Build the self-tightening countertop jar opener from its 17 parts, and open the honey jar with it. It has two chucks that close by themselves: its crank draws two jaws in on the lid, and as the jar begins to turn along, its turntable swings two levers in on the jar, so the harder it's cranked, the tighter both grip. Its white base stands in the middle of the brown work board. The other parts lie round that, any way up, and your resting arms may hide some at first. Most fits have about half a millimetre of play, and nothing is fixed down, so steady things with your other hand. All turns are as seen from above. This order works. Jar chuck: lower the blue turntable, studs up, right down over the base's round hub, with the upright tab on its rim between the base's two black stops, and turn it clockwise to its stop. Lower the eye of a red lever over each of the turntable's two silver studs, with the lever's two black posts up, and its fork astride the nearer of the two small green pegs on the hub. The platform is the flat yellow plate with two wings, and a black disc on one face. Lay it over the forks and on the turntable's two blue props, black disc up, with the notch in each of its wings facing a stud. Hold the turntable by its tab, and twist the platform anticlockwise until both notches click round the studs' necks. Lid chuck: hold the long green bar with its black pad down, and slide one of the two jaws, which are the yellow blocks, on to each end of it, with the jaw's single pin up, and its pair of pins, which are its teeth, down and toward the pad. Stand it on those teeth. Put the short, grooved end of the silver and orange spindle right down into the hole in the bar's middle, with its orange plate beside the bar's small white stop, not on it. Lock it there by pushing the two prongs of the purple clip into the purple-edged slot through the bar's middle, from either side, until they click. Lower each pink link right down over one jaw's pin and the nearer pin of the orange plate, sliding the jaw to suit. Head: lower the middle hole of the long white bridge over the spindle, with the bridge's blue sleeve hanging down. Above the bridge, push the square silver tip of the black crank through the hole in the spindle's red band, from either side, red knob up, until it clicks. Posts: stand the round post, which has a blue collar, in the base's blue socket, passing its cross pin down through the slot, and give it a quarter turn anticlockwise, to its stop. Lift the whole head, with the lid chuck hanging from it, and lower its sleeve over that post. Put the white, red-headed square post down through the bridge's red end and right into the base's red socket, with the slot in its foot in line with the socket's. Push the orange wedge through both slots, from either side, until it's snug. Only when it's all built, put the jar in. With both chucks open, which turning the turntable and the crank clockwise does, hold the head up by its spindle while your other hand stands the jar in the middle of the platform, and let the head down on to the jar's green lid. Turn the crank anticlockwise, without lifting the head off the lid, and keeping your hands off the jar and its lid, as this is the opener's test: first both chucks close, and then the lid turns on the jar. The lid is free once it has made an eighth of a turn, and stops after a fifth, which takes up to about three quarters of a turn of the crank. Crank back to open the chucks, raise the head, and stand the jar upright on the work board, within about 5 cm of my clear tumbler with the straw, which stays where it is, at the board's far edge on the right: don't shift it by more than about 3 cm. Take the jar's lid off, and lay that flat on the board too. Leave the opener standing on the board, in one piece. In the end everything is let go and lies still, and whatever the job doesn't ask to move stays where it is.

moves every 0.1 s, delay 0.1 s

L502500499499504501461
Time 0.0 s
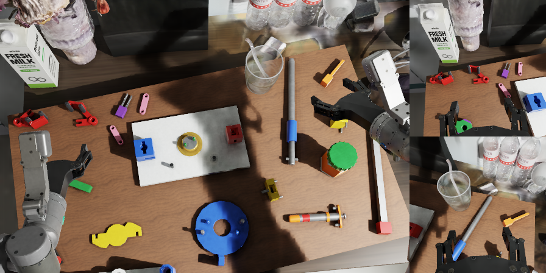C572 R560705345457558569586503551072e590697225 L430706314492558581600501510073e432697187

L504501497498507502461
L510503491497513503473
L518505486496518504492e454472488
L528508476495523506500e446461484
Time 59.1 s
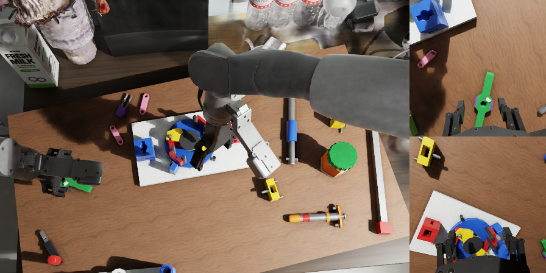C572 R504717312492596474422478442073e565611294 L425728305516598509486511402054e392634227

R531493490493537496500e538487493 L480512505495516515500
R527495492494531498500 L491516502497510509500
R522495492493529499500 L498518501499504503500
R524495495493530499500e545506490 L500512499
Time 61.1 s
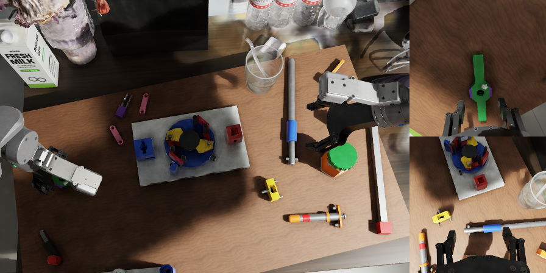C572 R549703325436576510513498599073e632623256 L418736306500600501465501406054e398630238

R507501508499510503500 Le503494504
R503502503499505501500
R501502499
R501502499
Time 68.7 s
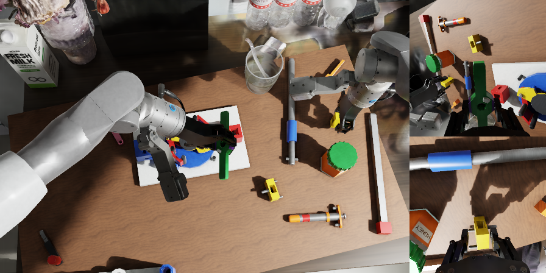C572 R575738340500600500509500600030e609627283 L508710317564577499423564501039e417635257

R500501500500500500483
R500500500500500500491
R500500500500500500491
R500500500500500500491
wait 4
R500492500
R500484500
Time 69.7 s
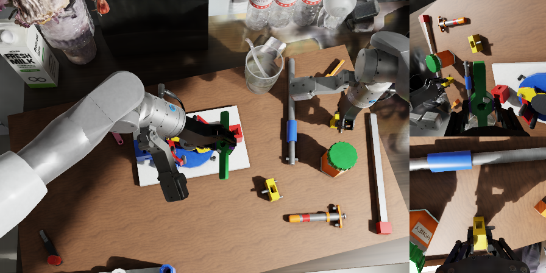C572 R575738340500600500509500600017e609627283 L508710317564577499423564501039e417635257

R496477499503494502490
R493475495506489505490
R479475483509482508490
R468475474512477510490
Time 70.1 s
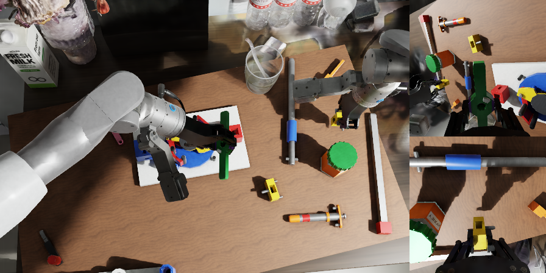C572 R572730338495600505497495600017e615624278 L508710317564577499423564501039e417635257

R457477465512475511490
R455479463512475511490
R452482460512475511490e521509470
R452483459512475511490e518511473
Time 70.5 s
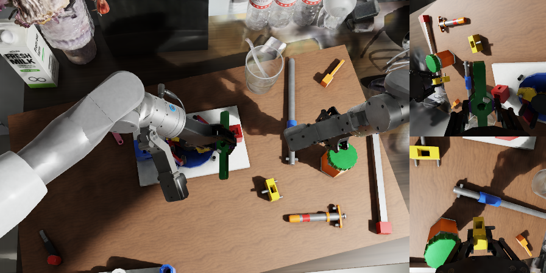C572 R556721324476596517464475590017e626622266 L508710317564577499423564501039e417635257

R451485458511475511490
R451485458511476511490
R452486458511476511490
R452488458511475510490
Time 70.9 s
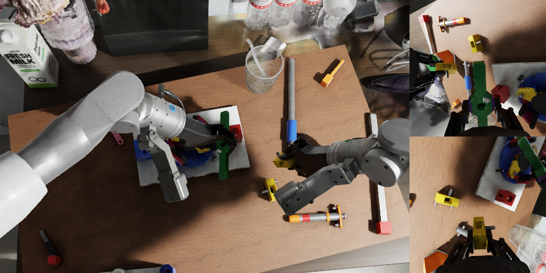C572 R539716310457588521444455569017e631625259 L508710317564577499423564501039e417635257

R454489461511475510490
R455489463511475510490
R458491468511475510490
R461492472511475510490e492509514
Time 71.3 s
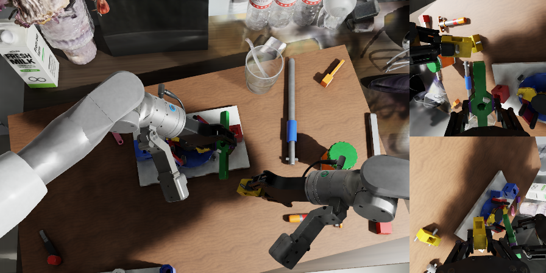C572 R518710293435574514432434532017e630626260 L508710317564577499423564501039e417635257

R474495486509479508490e493509512
R483497499507483507490
R493499512505491503490
R499500517502497501490
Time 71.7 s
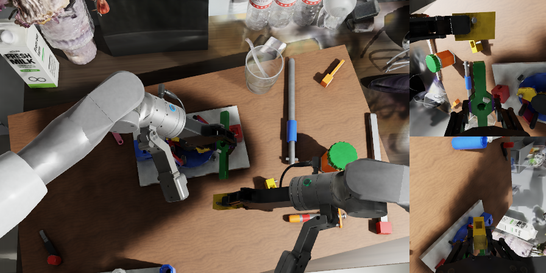C572 R509708288424565502435424504017e627628264 L508710317564577499423564501039e417635257

R500499512
R500498506
R499498502
R499498502
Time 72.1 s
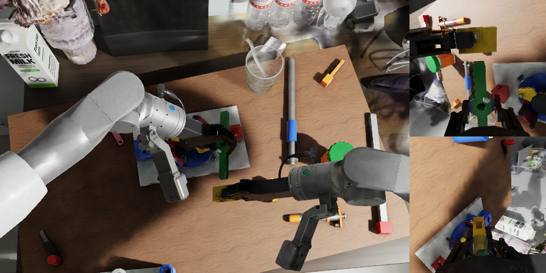C572 R509708291424565502436424502017e626628266 L508710317564577499423564501039e417635257

R499498501
R499498501
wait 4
R499499501499500500508
R497498502498500500500
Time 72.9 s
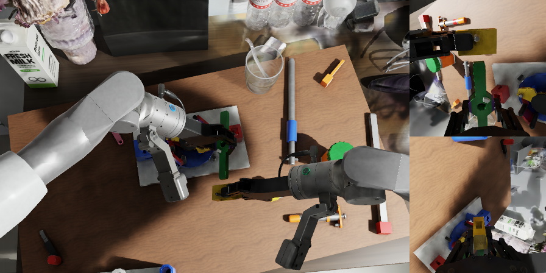C572 R508707292423564502436423502017e626628266 L508710317564577499423564501039e417635257

R499499505
R501500507
R501500507
R501500506
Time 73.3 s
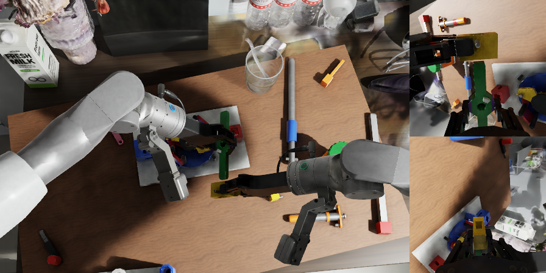C572 R508707293423564501436423503018e625628267 L508710317564577499423564501039e417635257

R501501505
R501501505
R500500505
R500500506
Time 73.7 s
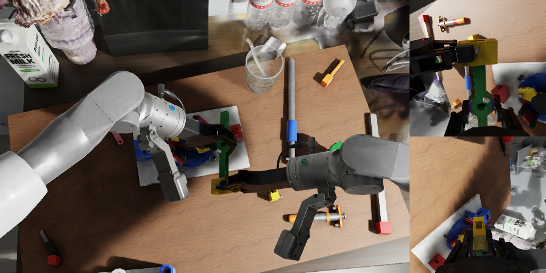C572 R508707295424564500436424503018e625628268 L508710317564577499423564501039e417635257

R501500508
R501499508
R500499507
R500499507
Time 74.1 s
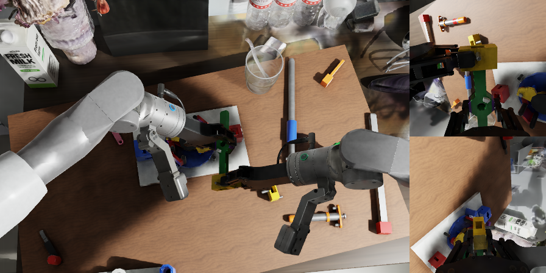C572 R508707297424565500435424504018e624628269 L508709317564577499423564501039e417635257

R500499506
R500499507
R500499507
R500499507
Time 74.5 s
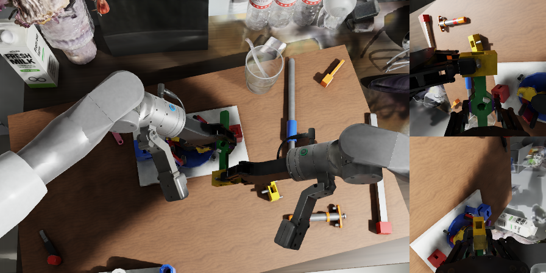C572 R508707299424565500435424504018e624628270 L508709317564577499423564501039e417635257

R500499506
R500499507
R500499507
R500499507
